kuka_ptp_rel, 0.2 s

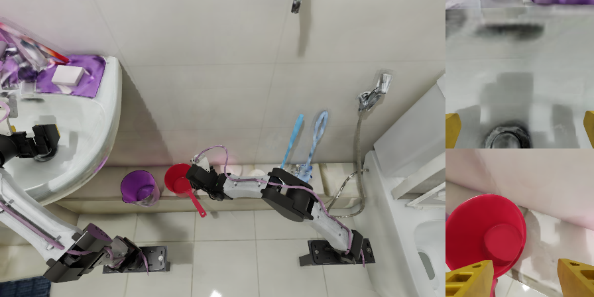R joints 63 142 95 -4 22 34, 320 140 212, 60 35 -72, 40 -91 -11, 51. L joints 51 82 114 -78 40 34, 270 512 659, 83 0 -56, 0 -100 0, 94. Camera -81 46 1185, 47 -1 -88, -3 -100 -1

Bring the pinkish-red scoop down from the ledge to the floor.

R: PTP_REL {A1 0.25, A2 1.91, A3 2.41, A4 -0.64, A5 0.02, A6 0.10}
R: GRIP(49.6)
